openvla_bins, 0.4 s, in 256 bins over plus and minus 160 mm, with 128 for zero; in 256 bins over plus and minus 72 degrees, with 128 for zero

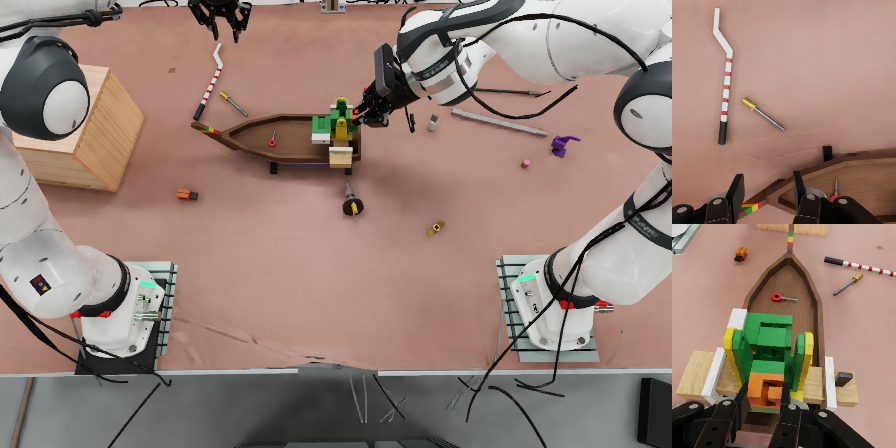R 54 -273 1033, -71 27 66, -1 -93 38, 29. L -266 -455 983, -9 39 92, 99 12 4, 45. Camera 1027, 0 -37 -93

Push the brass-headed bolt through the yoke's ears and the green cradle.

128 128 128 128 128 128 1 111 127 160 124 123 109 129
